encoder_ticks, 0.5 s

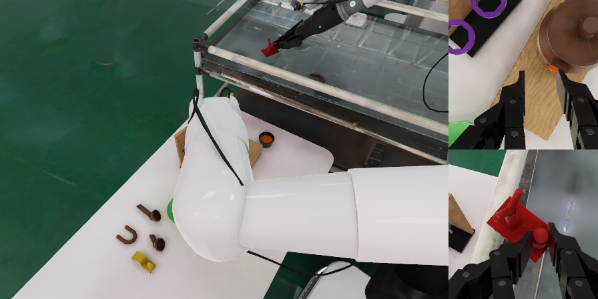R joints 87 -25 -63 80 -89 -41 71, 601 -323 328, 69 29 -66, 42 -91 3, 14. L joints -97 58 86 -79 -76 -56 91, 505 86 178, 29 -33 -90, -76 -65 0, 26. Camera 135 486 928, 40 -46 -79, -75 -66 0
3033,1760,1328,2956,1033,1578,2854,14,948,2704,3021,1148,1180,1415,3089,26

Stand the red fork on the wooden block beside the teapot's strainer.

3007,1749,1352,2959,1130,1577,2724,8,991,2639,3014,1136,1216,1460,3025,26
